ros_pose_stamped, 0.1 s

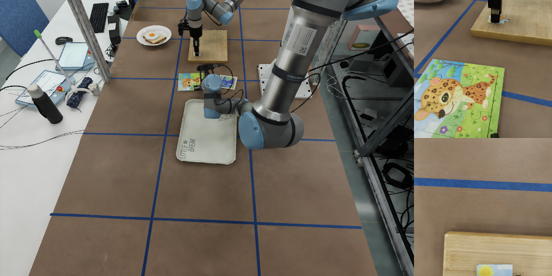R 486 -218 35, 0 0 -100, 6 -100 0, 48. L 432 76 19, 18 -67 -72, -97 -25 -1, 0. Camera 375 1115 984, 3 -59 -81, -100 -3 -1
right_pose: {position: {x: 0.4855, y: -0.2182, z: 0.0349}, orientation: {x: 1.000, y: 0.028, z: 0.002, w: 0.001}}
right_gripper: {position: 0.0482}
left_pose: {position: {x: 0.4322, y: 0.0757, z: 0.0190}, orientation: {x: 0.731, y: -0.570, z: 0.299, w: 0.229}}
left_gripper: {position: 0.0000}

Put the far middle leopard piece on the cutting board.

right_pose: {position: {x: 0.4850, y: -0.2162, z: 0.0407}, orientation: {x: 1.000, y: 0.021, z: 0.002, w: 0.001}}
right_gripper: {position: 0.0494}
left_pose: {position: {x: 0.4313, y: 0.0777, z: 0.0170}, orientation: {x: 0.732, y: -0.570, z: 0.296, w: 0.228}}
